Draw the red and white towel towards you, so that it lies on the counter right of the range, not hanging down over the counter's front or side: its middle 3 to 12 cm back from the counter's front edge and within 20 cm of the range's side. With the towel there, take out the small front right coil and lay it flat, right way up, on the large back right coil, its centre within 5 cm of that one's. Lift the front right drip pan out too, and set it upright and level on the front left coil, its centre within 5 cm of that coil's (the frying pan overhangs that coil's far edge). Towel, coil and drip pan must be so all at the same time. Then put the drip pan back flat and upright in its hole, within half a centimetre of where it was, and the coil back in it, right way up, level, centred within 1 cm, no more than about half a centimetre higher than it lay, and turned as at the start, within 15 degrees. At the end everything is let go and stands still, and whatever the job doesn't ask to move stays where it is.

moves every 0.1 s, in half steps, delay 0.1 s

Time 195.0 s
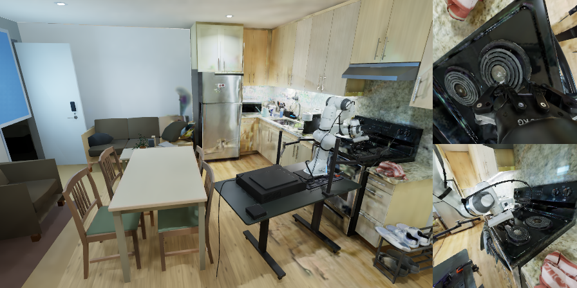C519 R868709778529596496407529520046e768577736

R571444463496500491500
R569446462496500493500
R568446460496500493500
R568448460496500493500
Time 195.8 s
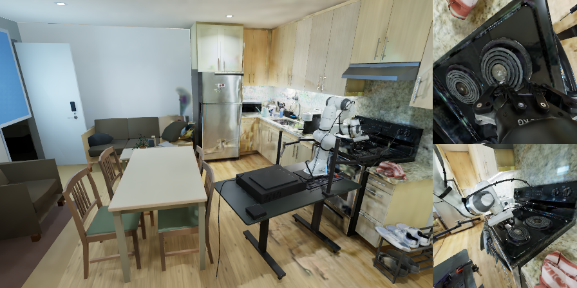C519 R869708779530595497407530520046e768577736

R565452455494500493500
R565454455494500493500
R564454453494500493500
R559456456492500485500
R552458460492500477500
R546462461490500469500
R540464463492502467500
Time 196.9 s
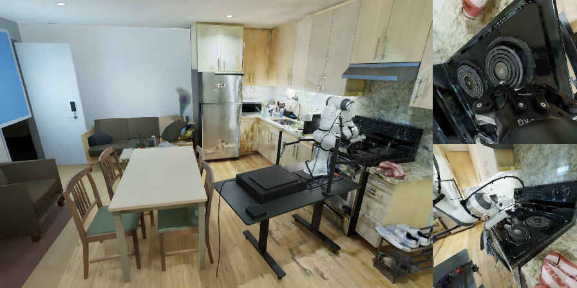C519 R869708781547588494413547516046e768577736

R528466464492506469500
R528464464491506463500
R528464464490506461500
R528462466488508460500
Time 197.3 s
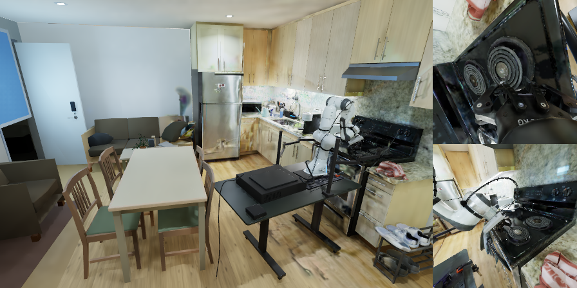C519 R868709780557582494419557515046e768577736

R529458470487508458500
R532454473486508454500
R533452477486508454500
R531452476486508452500
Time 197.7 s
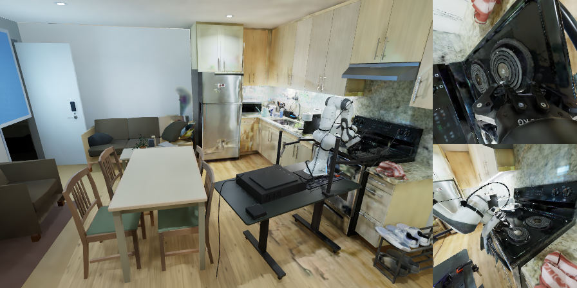C519 R867709779568573491428568514046e767577737

R531452478488508452500
R531454478490508461500
R532456479493506471500
R534458481493506479500
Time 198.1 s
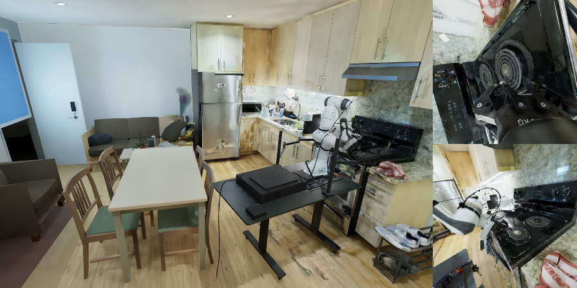C519 R867708779577563488438577513046e767577739

R534458481494504483500
R534458481494506483500
R534458481494506483500
R534458481494506483500
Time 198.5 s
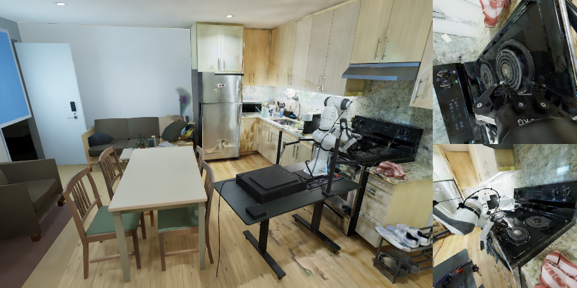C519 R867708778578562487439579513046e766577739

R529462484495504487500
R526466487497502488500
R524468490497502488500
R518472491498502490500
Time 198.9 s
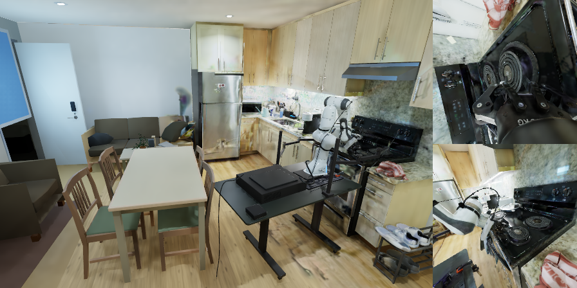C519 R869705777580559486443581512046e766577739

R511482495
R502492501
R494500508
R490504511
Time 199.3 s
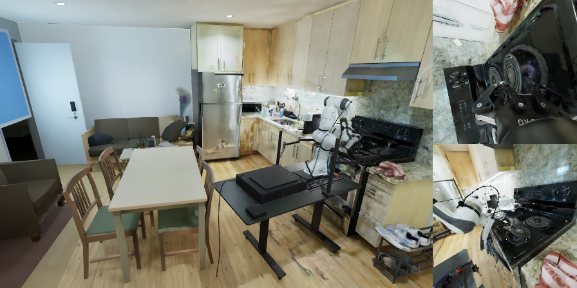C519 R872703775581556484446583512046e765577738

R490504509
R493504504
R494504500
R495504497
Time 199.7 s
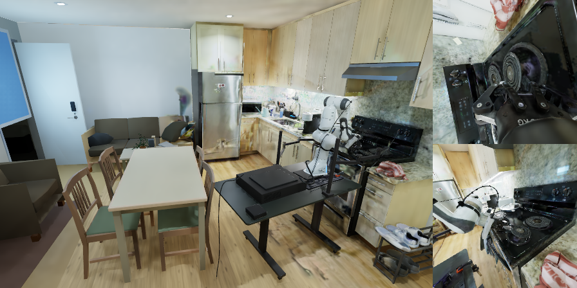C519 R871703777582556485445583512046e765577738

R495504497
R495504497
R498504499
hold
hold
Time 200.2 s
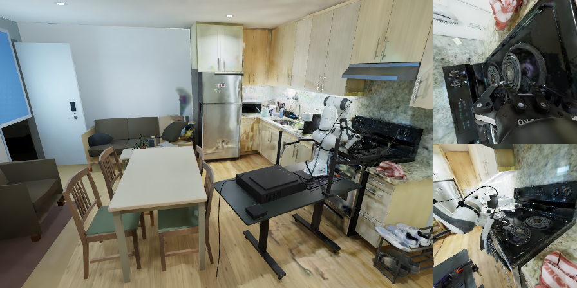C519 R871703776581556485445583511046e765577738

hold
R504504499
R510506499
R516510498
R523512500
R523520502502500508500
R526528506503498512500
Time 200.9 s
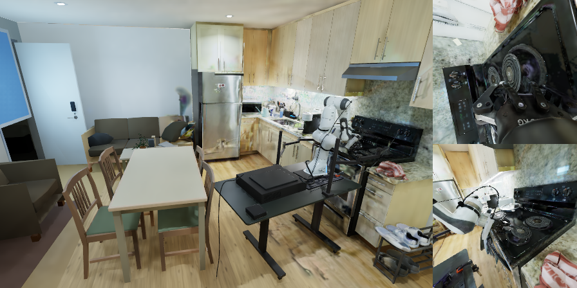C519 R871703775581556484445583512046e765577738

R526534506504498517500
R526538506503498520500
R526538504501498520500
R526538504501498520500
